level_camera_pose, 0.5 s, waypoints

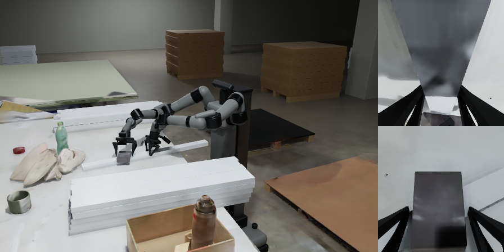R -369 802 1731, 0 78 -63, -100 -1 -2, 88. L -234 823 1798, -28 95 -13, 44 0 -90, 46. Base. Camera 848, 0 34 94, 100 0 0
R408701683500578437400499498088 L441706700472595487544500410046 B500500500

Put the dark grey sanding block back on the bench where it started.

R408700682501578438400499498087 L441706699473595487544500410033
